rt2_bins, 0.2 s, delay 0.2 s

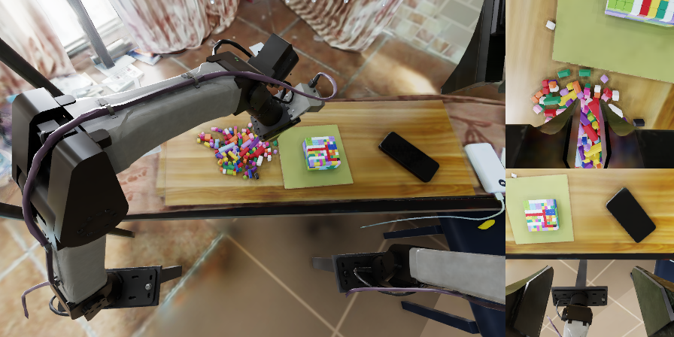R 273 -359 317, 49 -1 -87, -2 -100 0, 87. L 341 -78 77, 13 -51 -85, -98 -21 -3, 20. Camera 55 2 557, 37 -4 -93, -6 -100 3

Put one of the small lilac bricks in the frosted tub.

0 128 128 128 128 128 128 0 126 126 121 129 128 128 193
